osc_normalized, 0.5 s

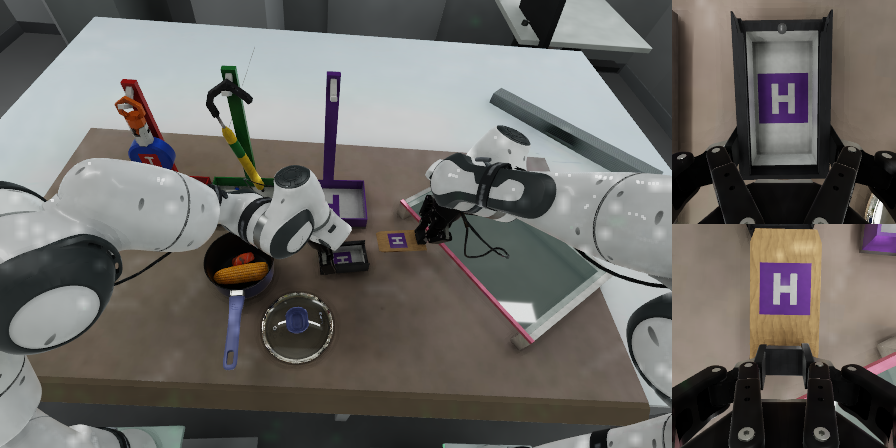R 513 -245 96, -6 27 -96, 99 15 -1, 32. L 471 -13 21, 4 -26 -97, -99 -15 0, 75. Camera 5 0 851, 57 -2 -82, 4 -100 5

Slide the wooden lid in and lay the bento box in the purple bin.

[-0.001, -0.001, -0.102, 0.000, 0.000, 0.000, 0.98, 0.000, 0.000, 0.000, 0.000, 0.000, 0.000, 0.20]
